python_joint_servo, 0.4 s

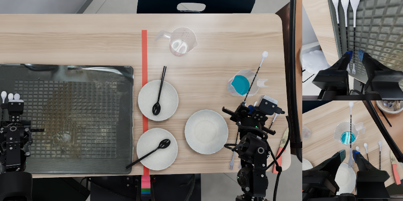R joints 2 29 1 85 30 -22 -45, 339 -323 128, 61 -27 -75, -41 -91 -1, 18. L joints -27 -39 26 33 -20 -4 46, 257 445 24, 9 42 -90, 1 -90 -43, 16. Camera 295 11 857, 7 -4 -100, 1 -100 4
right.servo_j([0.043, 0.503, 0.023, 1.490, 0.530, -0.378, -0.787])
right.gripper.move(0.018)
left.servo_j([-0.463, -0.683, 0.454, 0.577, -0.353, -0.070, 0.801])
left.gripper.move(0.016)

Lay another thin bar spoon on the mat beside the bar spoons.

right.servo_j([0.044, 0.504, 0.023, 1.489, 0.530, -0.378, -0.786])
right.gripper.move(0.017)
left.servo_j([-0.311, -0.826, 0.372, 0.980, -0.439, -0.013, 1.053])
left.gripper.move(0.017)
